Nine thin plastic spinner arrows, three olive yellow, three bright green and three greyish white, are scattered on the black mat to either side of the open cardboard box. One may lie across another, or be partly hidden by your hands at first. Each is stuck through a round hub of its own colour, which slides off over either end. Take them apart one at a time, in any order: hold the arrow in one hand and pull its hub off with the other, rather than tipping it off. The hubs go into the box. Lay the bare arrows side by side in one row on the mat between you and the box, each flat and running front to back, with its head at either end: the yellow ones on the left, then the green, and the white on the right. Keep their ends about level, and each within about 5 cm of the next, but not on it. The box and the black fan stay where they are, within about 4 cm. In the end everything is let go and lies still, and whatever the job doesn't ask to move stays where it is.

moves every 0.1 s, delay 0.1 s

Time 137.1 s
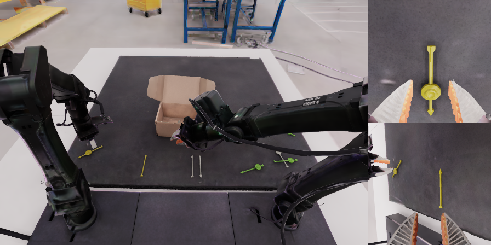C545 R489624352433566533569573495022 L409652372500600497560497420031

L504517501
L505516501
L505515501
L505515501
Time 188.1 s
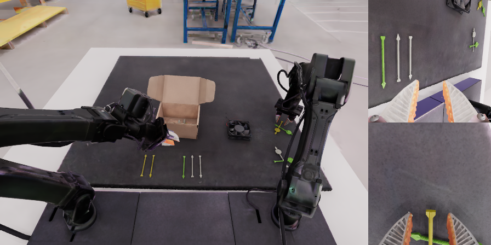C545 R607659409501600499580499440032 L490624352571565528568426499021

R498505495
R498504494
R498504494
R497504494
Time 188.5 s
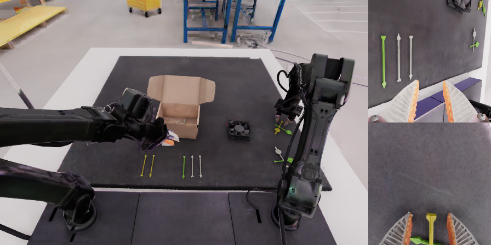C545 R607659410501600500580499440032 L490624352571565528568426499021

R498503495
R498502496
R498502496
R498502496
R498502496
R498502496
R498502496
R498502496
R498502496
R498502496
R498502496
R498503496499500500468 L500499500500500500532
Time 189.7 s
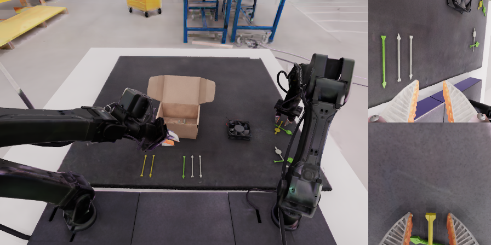C545 R607660409501600499580499440032 L490624352571565528568426499021

R499504496499500500468 L500500500500500500532
R498502497499500501489 L500499500500500500516
R500500500500500500500 L500500500
hold
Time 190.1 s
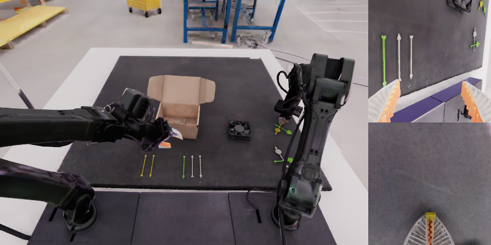C545 R607660409501600499580499440002 L490625352571565528568427499053

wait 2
R500488500 L501500500
R500477500 L501501500
R491466496501499502499 L502502501
R482455493502497503499 L502502501
R470455491505495505499 L503502502
R461457488507494506499 L504501503
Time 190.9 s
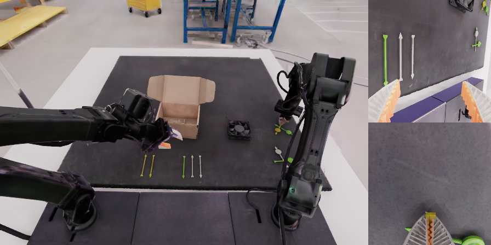C545 R605657407499600498580499441002 L490625352570566527568427500053

R452465489507492508499 L504501504
R450472494509491508499 L505499504
R452475499511491509499 L506498505502499498500
R454475500512492509499 L507497505503499498500
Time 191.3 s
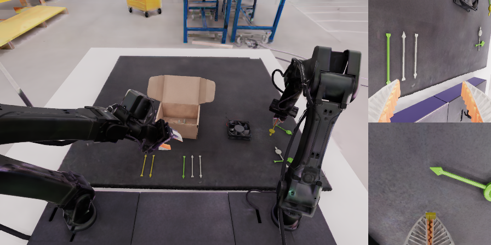C545 R592652399492600497584505446002 L490627352569567526569428501053

R455473503513492509499 L507497505503499498500
R453473503513492509499 L508496505503499497500
R452473502513492509499 L508496506503499497500
R452474501512493509499 L507497506503498497500
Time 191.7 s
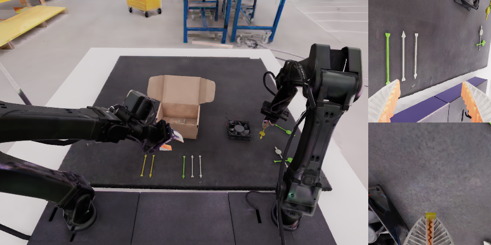C545 R579651394484599501587515453002 L491628352569567525570428501053

R452474501512493510499 L507497506503498498500
R452474501512494511499 L507497505503498498500
R452475499511494511499 L507498506503498498500
R452475499511495511499 L507497506503498497500
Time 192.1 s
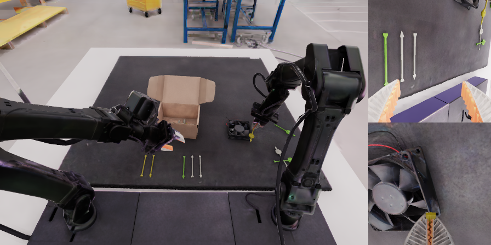C545 R566649390475597504589524461002 L492628352570567525570428500053

R451475499510495512499 L507497507503498497500
R450475499510495512499 L507497506502498498500
R450475498510495512499 L507498506502497498500
R450475497509495513499 L507498506502497498500
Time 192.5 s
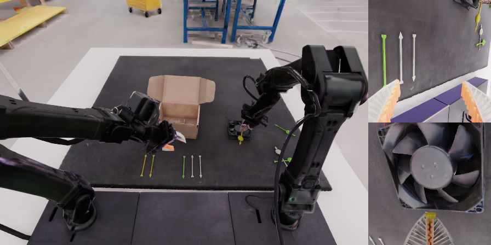C545 R553647386467594505589533469002 L493629353570567525570428500053

R450475497509496513499 L507496507503497497500
R450475497508496514499 L507496507503497497500
R449475497508495514499 L507497507503497497500
R449474497508495514499 L507498506502497498500
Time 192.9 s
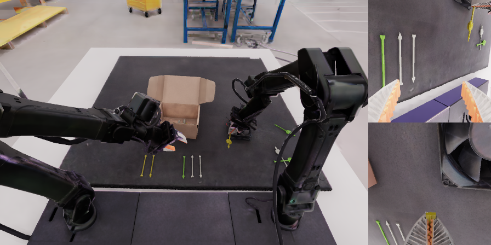C545 R540646381458591504588541476002 L494630353570567525569428499053

R448474496508495514499 L507498506502497498500
R448473495507495515499 L507498506502497498500
R448473496507495515499 L507496507503497497500
R448473496507495515499 L507496507503497497500
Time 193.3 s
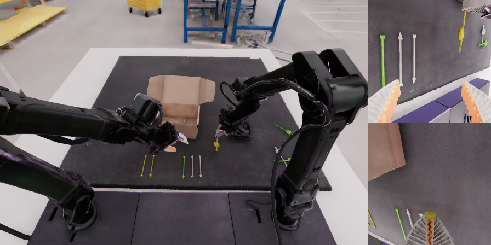C545 R526644376450587502585549483002 L494631353569568525570428500053

R450473495506496515499 L507496507503498497500
R455473497506497514499 L507497506502498497500
R461473499506497514499 L507497506502498498500
R471474503506499511499 L506495506502497497500
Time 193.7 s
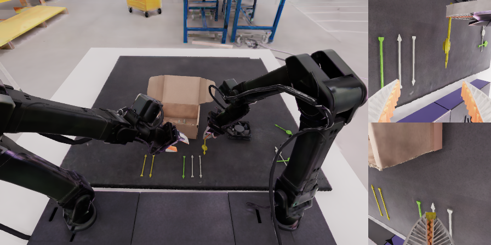C545 R515644373443582500582556488002 L495632354569568525570428500053

R474474503505499511499 L506494506503497497500
R475475502505498510499 L506494505503497497500
R475475501505498510499 L505495505502497498500
R476476500505497509499 L505496505502497498500
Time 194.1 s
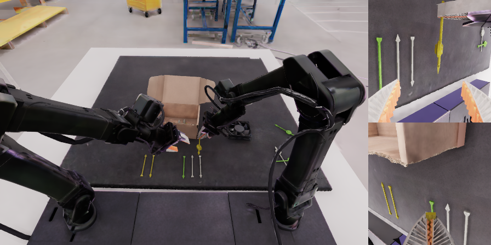C545 R510643372440580500579560490002 L496631354570567525569428499053

R478477500504498509499 L504497505502498498500
R479477501504498509499 L503497504
R479477501504498509499 L502498503
R479478500504498508499 L501500501
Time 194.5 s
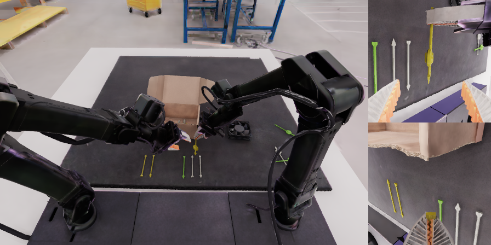C545 R507642371438578500578562491002 L497631355570565528568427499053

R481479501504498508499
R485479502504499507499
R487480503504499507499
R488480503504499506499
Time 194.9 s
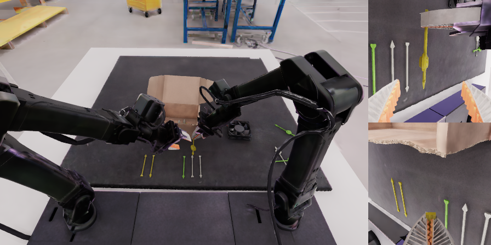C545 R505641371437577499577563492002 L497630355570565528568427499053

R488480502504499506499
R488480502504499506499
R489481503504499506499
R493485503503499505499
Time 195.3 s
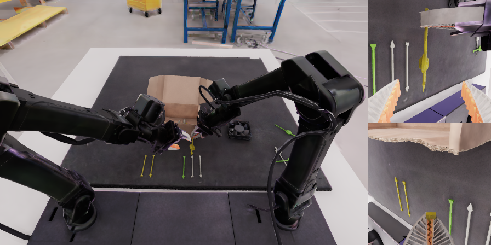C545 R503640370435576500576565493002 L497631355570565528568427499053

R496491503502500503499
R498496503
R499497503
R499498502
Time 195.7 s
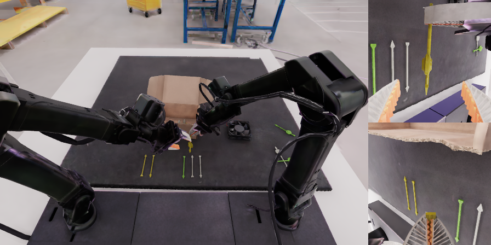C545 R502637371433574501574567494002 L497631355570565528568427499053

R499498502
R499498502
R499498502
R499498502
R499498502
R499498502
R500499501
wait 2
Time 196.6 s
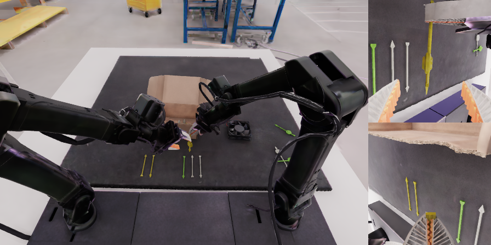C545 R502637371432574502573568494002 L497631355570565528568427499053

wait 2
L503503502
L506505504501501500500
L510507506
L512504508503502498500
L513500510505502497500
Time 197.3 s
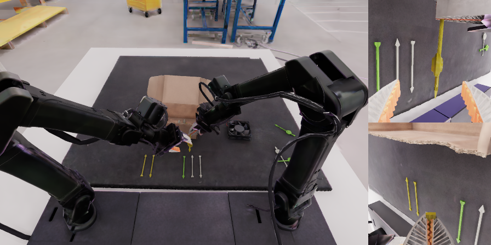C545 R502636371432574502573568494002 L498635355569567526570428501053

L511495509505502497500
L511494509505501497500
L510494509505501497500
L510498509504501498500
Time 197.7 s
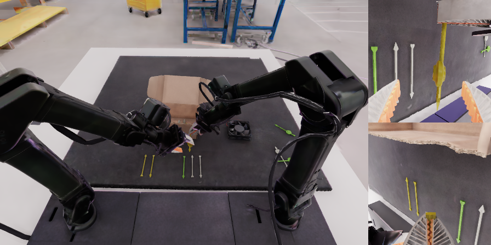C545 R502636371432574502573568494002 L500636357569567526569428500053

L509499509504501498500
L509498509504501498500
L508495508504501498500
L507493507504501498500
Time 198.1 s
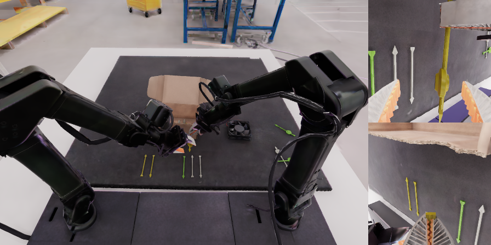C545 R502636371432574502573568494002 L501639358569567526570428500053

L505493506504501498500
L504494504504501498500
L504495504503501498500
L503496503
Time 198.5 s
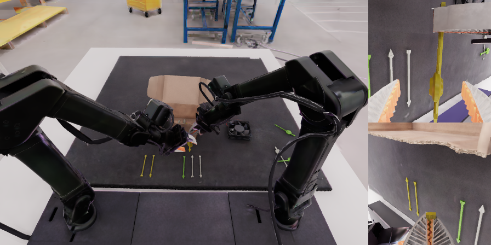C545 R502636371432574502573568494002 L502638359570566527569427498053

L502497502
L501498501
hold
hold
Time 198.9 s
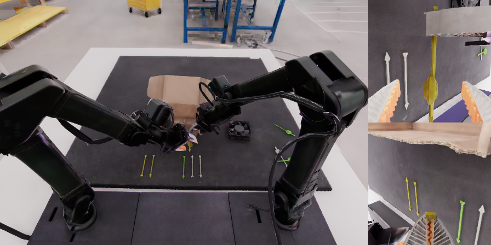C545 R502636371432574502573568494002 L503637359571565528568427497053

hold
hold
L499500500500500500460
L499500500500500500460
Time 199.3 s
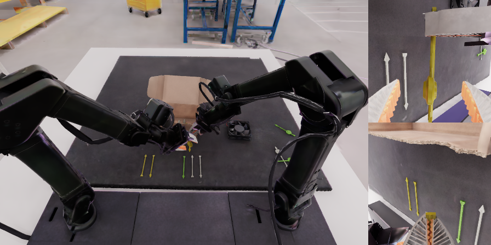C545 R502636371432574502573568494002 L503637359571564528568427497043

L499500500500500500466
L499500500500500501486
L499500500500500501491
L499500500500500501491
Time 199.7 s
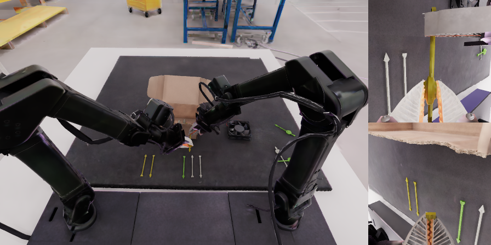C545 R502636371432574502573568494002 L503637359571564528568427496010

L499500499500500500491
hold
L499501491
L498501482
L497502468
L495503457
L492502453498499500491
L488501456497498501491
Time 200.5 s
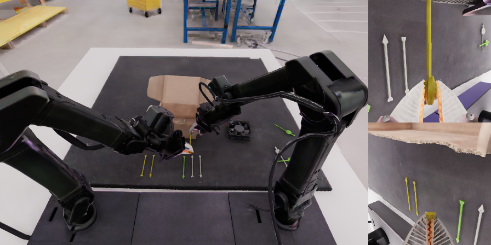C545 R502637371432574501574568495002 L503637351571565529569428493009

L476495471497497505491
L462494486497496510491
L455499505497495517491
L455505516496496521491
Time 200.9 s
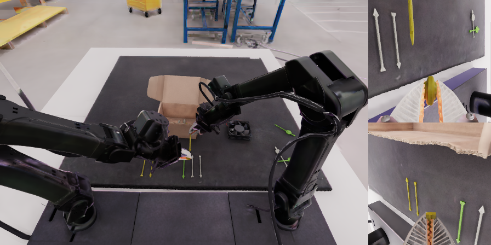C545 R501636371432573502573568495002 L499630342572563529568427490009

L466508528497498522491
L476510531497501521491
L483514531496503520491
L487513530496505519491
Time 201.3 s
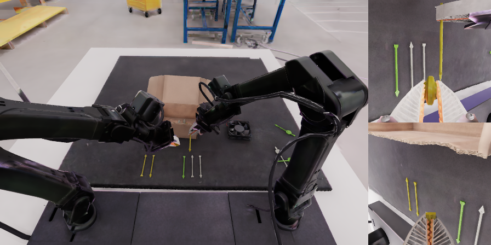C545 R501636371432574502573568495002 L491628355558574535580440495009

R501505494500501496499 L489510530496505517491
R501510489501502493499 L491508531496505516491
R502517480503503488499 L490508531496504515491
R502521475505504484499 L489509531496504516491
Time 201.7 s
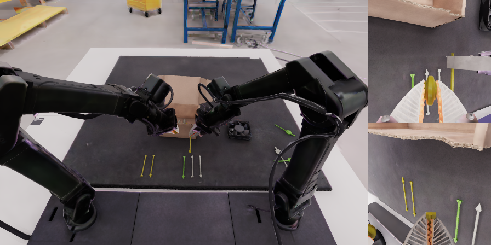C545 R502638369435576503576565495002 L490628369547582534588453493010

R500522477506505481499 L488510532496503516491
R497522482507506480499 L487510533497502517491
R491519490506507479499 L485510533497501517491
R486517495505507477499 L483511533497501518491
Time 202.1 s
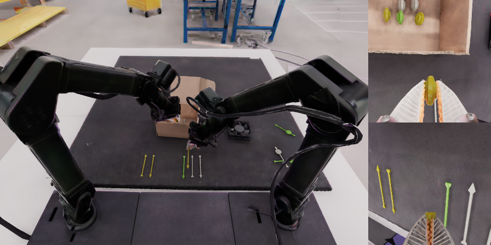C545 R499644359450586506586550498002 L490627383538586534592463490010

R480513502503506477499 L483511534496500518491
R476511507501506476499 L482512534496500519491
R479512506500506475499 L482517532495500520491
R482514502498505474499 L481521531495500520491
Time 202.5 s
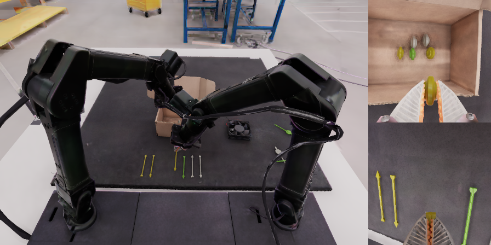C545 R487645360464592513593536499002 L490626398527589536596475489010

R485515499497505472499 L481533524493500521491
R488516498496504471499 L480542518492499521491
R493520497496504473499 L481548507492499519491
R502524495496503475499 L482547500492499515491
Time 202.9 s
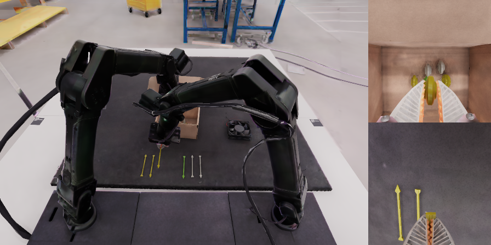C545 R474645363480597514598521498002 L489633409514592536599489488010

R509526493496503477499 L484540496494499512491
R514522493497503481499 L487528496495499508491
R515521494497502485499 L489525496496498506491
R516521495498501487499 L490526496497498505491
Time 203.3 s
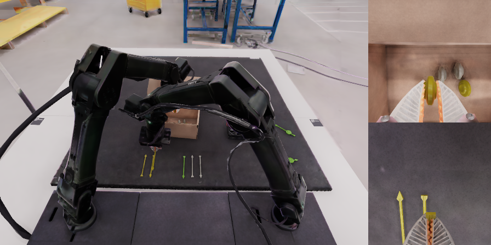C545 R470649362492599513600509496002 L487641410506594533599497488010

R514522496498501489499 L491528496497498504491
R512522496498501490499 L490530494496498504491
R511520496498501491499 L490530493496499504491
R510520497499501491499 L490529493496499504491
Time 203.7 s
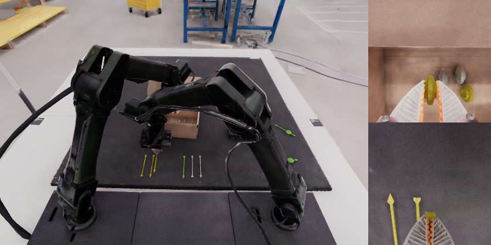C545 R471652362495599513600505495002 L487644410506594534599498488010

R509521497499500491499 L490529493496498504491
R509522497499500492499 L490529493496498504491
R508519497499500493499 L490526493495498504491
R507516498499500493499 L489523492495498504491
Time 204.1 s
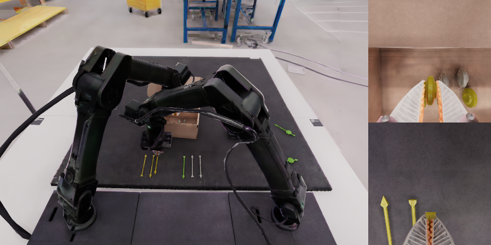C545 R472654362497599512600504495002 L487647411506594534599498488010

R508515497499500493499 L489521492496498504491
R508515497499500493499 L490519493496498504491
R507515498499500494499 L489519492496498504491
R507515498499500494499 L489519492495498504491
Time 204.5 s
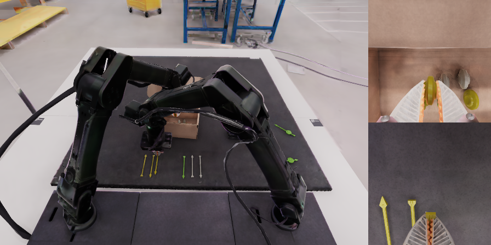C545 R472654362498599512600503495002 L487648411506594534599498488010

R506512498499500494499 L490517492496498504491
R504506499500500496499 L492512495497498503491
R502500499 L495505497
R503499499 L497500499
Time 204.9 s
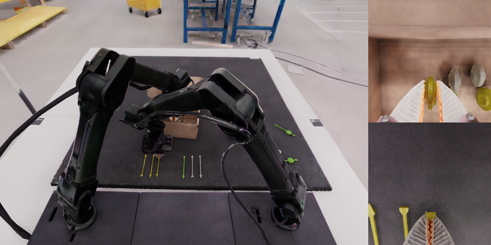C545 R473658362501599512600499495002 L485652409503595531599501488010

R503499499
R503499499
R503500499
R502500499
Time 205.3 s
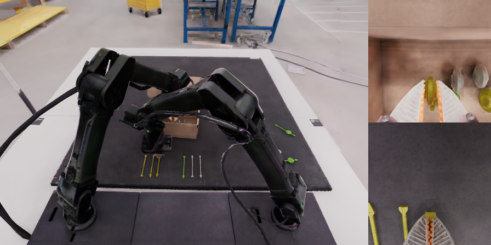C545 R473658361502599512600498495002 L485652409502595531599501489010

hold
hold
hold
hold
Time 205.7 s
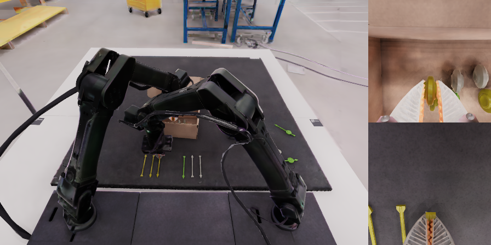C545 R474658361503599511600498495002 L485652409502595531599501490010

R500500500500500500519 L500499500500501500514
R500500500500500500519 L501499500500501500513
R500500500500500500513 L501499500500501500510
hold
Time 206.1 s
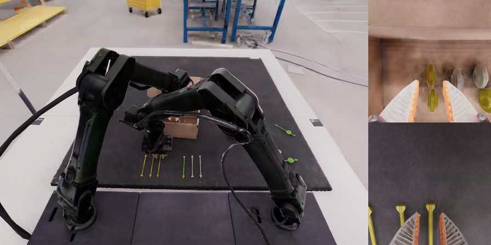C545 R474658361503599511600498495019 L485652409502595531599501490021

L500493500
L500487500
R501488500 L501476500
R502476500 L502466502
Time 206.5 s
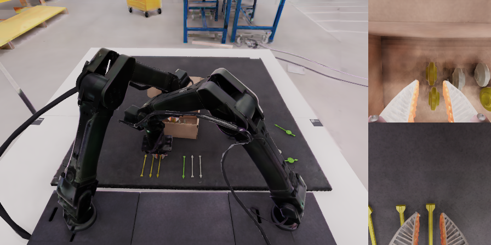C545 R474658361503599511600497495019 L484652408502596530599502490021

R514472500500505501500 L503455505
R526469500500510502500 L504448505503500498500
R539473500500514502500 L503445502503500497500
R547478500499517502500 L503445500503500497500
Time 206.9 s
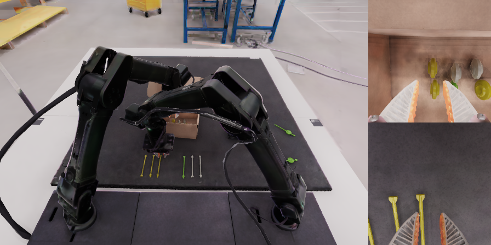C545 R478654360505599510600496492019 L485646408501596528599502490021

R549485502499518502500 L502449494502500495500
R547490502499519503500 L503454489501500493500
R543491501500518505500 L504461483499500490500
R539490502502518506500 L506467479499499487500
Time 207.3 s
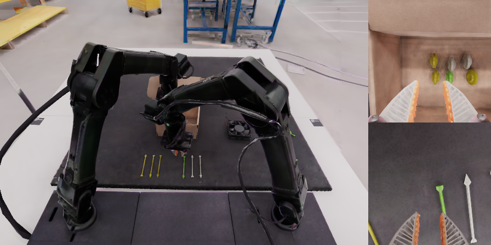C545 R495651359511599506596491474019 L484635407502596529599501490021

R537489503502518507500 L507476474497499486500
R535490504502518508500 L507483472496499485500
R536492504502518508500 L510485475497500484500
R537493503502518508500 L512485476498500483500
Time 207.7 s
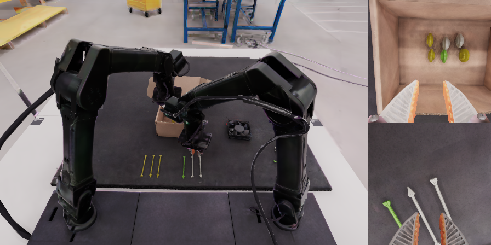C545 R510650358512599504590491457019 L483632399509596525599493491021

R536494502502518508500 L514482480500499481500
R536494502502517508500 L516480482501499480500
R536494502502517507500 L517480483502499480500
R537495501502517507500 L517480483502500480500
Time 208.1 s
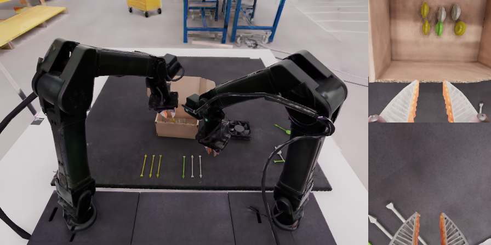C545 R524649358512599502580492441019 L483632390518596520598483494021

R537496501502517507500 L517481483502500480500
R538496500502516507500 L518480483502500479500
R537497501503516507500 L518480483502500479500
R537497500503515507500 L518480483502500479500
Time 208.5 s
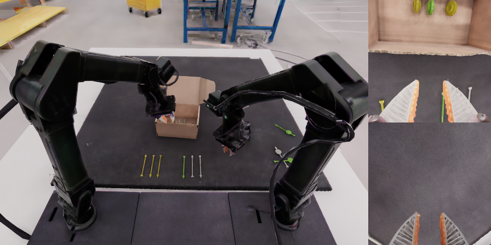C545 R539648358510599499568492427019 L483631382529594518596472496021

R537497500503515506500 L519479483502501479500
R537498500503514506500 L519480483502501479500
R538498500503513506500 L519479482502501479500
R538499499502512506500 L519479482502502479500
